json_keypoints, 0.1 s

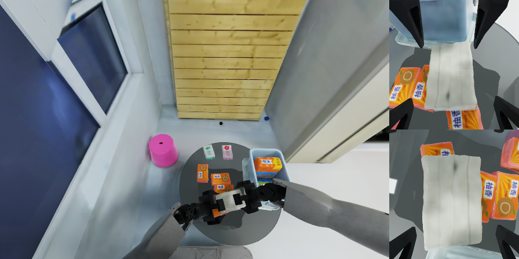R 368 -153 136, 11 44 -89, 95 21 22, 89. L 334 -50 152, 29 -77 -57, -96 -21 -20, 89. Base. Camera 157 60 942, 62 1 -78, 1 -100 -1
{"right": {"points": [355.3, -205.3, 243.0, 316.6, -164.3, 124.0, 420.2, -141.8, 147.6]}, "left": {"points": [299.5, 42.8, 219.9, 281.6, -61.1, 140.8, 386.1, -38.1, 162.3]}, "base": [0.0, 0.0, 0.000]}

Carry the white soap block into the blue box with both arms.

{"right": {"points": [356.2, -204.6, 241.7, 317.1, -163.4, 122.6, 421.7, -140.7, 146.6]}, "left": {"points": [307.8, 26.1, 210.0, 290.4, -78.7, 132.1, 394.7, -55.5, 153.8]}}
